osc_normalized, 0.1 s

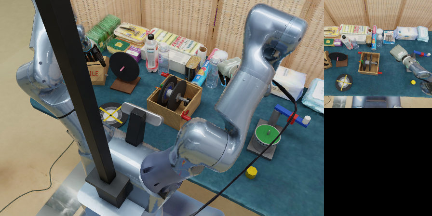R 440 -144 242, -10 12 -99, 78 63 -1, 30, tips -18 96 117, -36 120 140, -40 79 99, -55 78 85, -68 79 71. L 416 403 154, 17 -56 -81, 67 67 -33, 43, tips -5 93 124, 12 126 148, 17 79 86, 33 80 75, 51 81 70. Camera -310 -278 963, 58 31 -76, 47 -88 0

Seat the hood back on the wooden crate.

[0.000, 0.000, 0.000, 0.000, 0.000, 0.000, 0.32, 0.000, 0.000, 0.000, 0.000, 0.000, 0.000, 0.000, 0.000, 0.000, 0.000, 0.000, 0.000, 0.000, 0.000, 0.000, 0.036, 0.173, -0.007, 0.118, -0.009, -0.087, 0.01, 0.000, 0.000, 0.000, 0.000, 0.000, 0.000, 0.000, 0.000, 0.000, 0.000, 0.000, 0.000, 0.000, 0.000, 0.000]
